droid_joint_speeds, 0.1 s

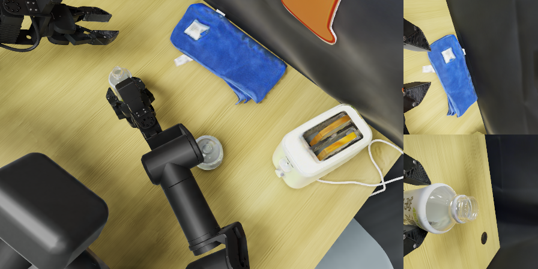R joints -36 -9 65 -97 -30 40 7, 390 270 127, 25 83 -50, 96 -29 0, 57. L joints -73 105 -79 -132 89 26 4, 446 329 293, 74 -33 -59, -42 -91 0, 48. Camera 161 -218 1197, 23 21 -95, 66 -75 0

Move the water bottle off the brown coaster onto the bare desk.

[0.03, -0.18, -0.07, -0.40, -0.12, 0.22, -0.10, 0.53, 0.00, 0.00, 0.00, 0.00, 0.00, 0.00, 0.00, 0.56]
